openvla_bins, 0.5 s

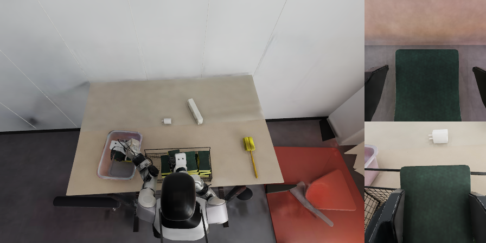R -41 176 1015, -30 -53 80, 95 -12 28, 50. L -362 181 1128, -64 32 70, 11 -86 50, 80. Camera 1110, -2 -50 -86

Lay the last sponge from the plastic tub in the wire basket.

132 133 137 122 138 127 109 124 133 136 127 129 127 125
